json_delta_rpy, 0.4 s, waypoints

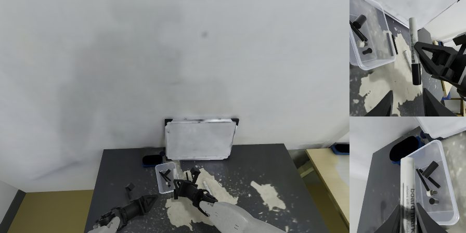R 475 42 138, 62 60 -50, 13 -71 -69, 18. L 393 146 157, 56 -75 -35, -15 -50 85, 35. Base. Camera 161 62 1001, 65 0 -76, 1 -100 2

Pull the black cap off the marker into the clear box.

{"right": {"position": {"x": 1.2, "y": 0.9, "z": -0.3}, "rotation": {"roll": 1.2, "pitch": -2.5, "yaw": -3.3}, "grip": 0.00}, "left": {"position": {"x": -6.1, "y": -36.6, "z": -10.5}, "rotation": {"roll": -0.6, "pitch": 0.3, "yaw": 0.0}, "grip": 0.40}}
